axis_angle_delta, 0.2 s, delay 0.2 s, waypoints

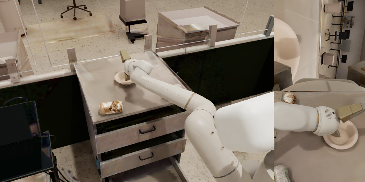R 988 50 867, 94 8 -33, 33 4 94, 161. Camera -124 418 1554, 74 -30 -60, -38 -93 0

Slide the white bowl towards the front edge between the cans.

position: 0.4 0.0 -0.9; gripper: 16.2
